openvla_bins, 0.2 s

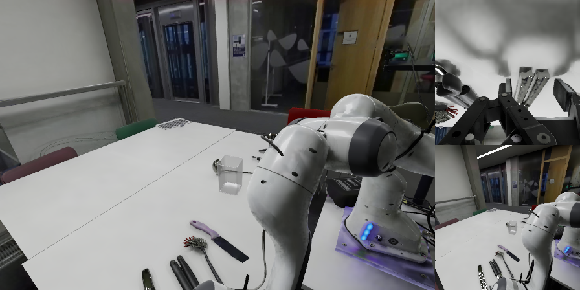R -135 465 533, -38 39 84, -82 27 -50, 53. Camera 657, -5 -91 -41

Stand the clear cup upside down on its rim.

128 121 126 128 128 128 154
